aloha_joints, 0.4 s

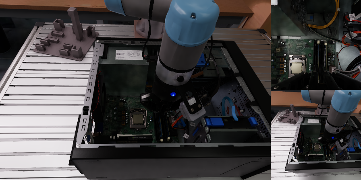R joints 71 -77 122 -133 -90 -19, 486 -23 51, 0 0 -100, 0 100 0, 8. Camera 743 -124 485, -62 6 -78, 3 100 5
[1.247, -1.350, 2.125, -2.321, -1.574, -0.337, 0.10]

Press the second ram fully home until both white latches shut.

[1.245, -1.384, 2.108, -2.258, -1.578, -0.339, 0.09]
